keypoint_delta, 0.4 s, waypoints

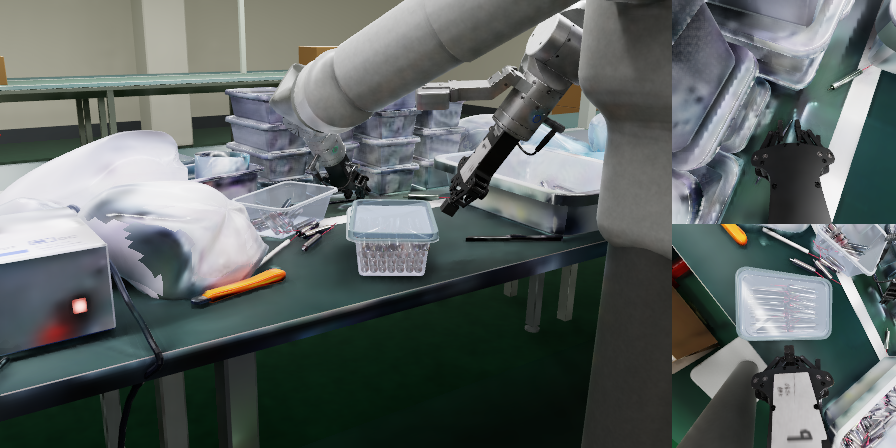R 160 232 866, -50 84 21, 3 -23 97, 0. L 36 299 1214, 32 70 64, 85 9 -53, 21. Camera 315, 0 28 96, 100 0 0

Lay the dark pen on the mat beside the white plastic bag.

R500500500 L499504501482499510517502487
